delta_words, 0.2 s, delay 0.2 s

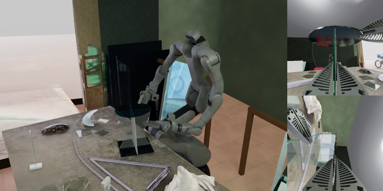R -30 665 1651, -29 -2 -96, 4 -100 1, 7. L 10 776 1568, -94 -26 -24, -25 1 97, 7. Camera 959, 0 34 94, 100 0 0

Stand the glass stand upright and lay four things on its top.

R right 3 down 1 near 1 tipaway 0 open 32 L left 1 up 5 tipleft 1 open 33
